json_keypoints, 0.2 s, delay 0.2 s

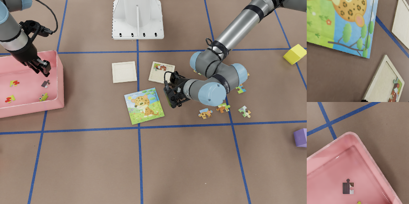R 390 -383 125, 0 0 -100, 42 91 0, 40. L 401 142 18, -57 -30 -76, -68 -35 65, 0. Camera 849 2 815, -41 6 -91, 6 100 4
{"right": {"points": [389.9, -383.0, 244.6, 377.2, -409.8, 124.6, 402.1, -355.6, 124.7]}, "left": {"points": [470.2, 178.6, 109.2, 394.6, 138.8, 24.3, 408.1, 145.7, 11.4]}}

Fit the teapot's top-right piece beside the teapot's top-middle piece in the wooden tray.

{"right": {"points": [388.3, -427.8, 145.5, 375.4, -454.9, 25.5, 400.3, -400.6, 25.5]}, "left": {"points": [470.2, 178.7, 109.1, 394.5, 138.9, 24.4, 408.1, 145.8, 11.3]}}
